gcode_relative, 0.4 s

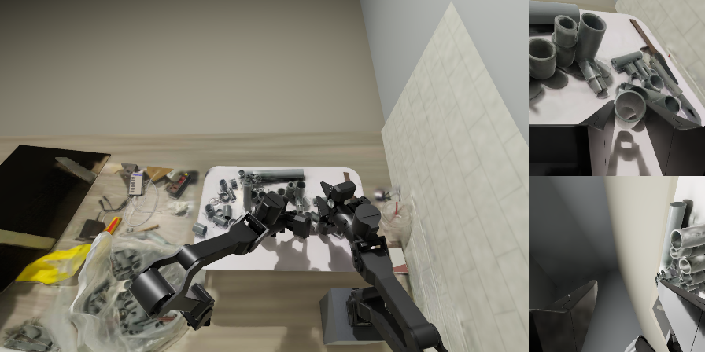R 299 -127 187, 88 43 -19, -26 12 -96, 54. L 272 -53 88, 51 -62 -59, -47 -78 41, 22. Camera -114 30 914, 54 1 -84, 0 -100 -2

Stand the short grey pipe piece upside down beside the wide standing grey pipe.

T1 G91 G1 X-10.0 Y11.5 Z-3.8 A0.3 B0.5 C3.0 S53.9
T2 G91 G1 X1.6 Y5.9 Z13.0 A-11.1 B7.9 C7.3 S17.4
